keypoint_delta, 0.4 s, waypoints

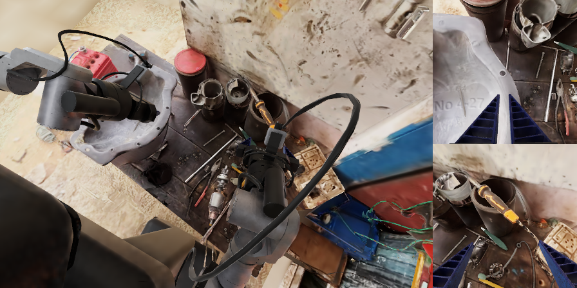R 148 576 209, 23 58 78, 96 0 -28, 103. L -199 562 316, 32 86 40, 84 -7 -54, 16. Camera 778, -1 94 34, 100 1 0

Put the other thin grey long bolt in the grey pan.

L602541490507505479502502499
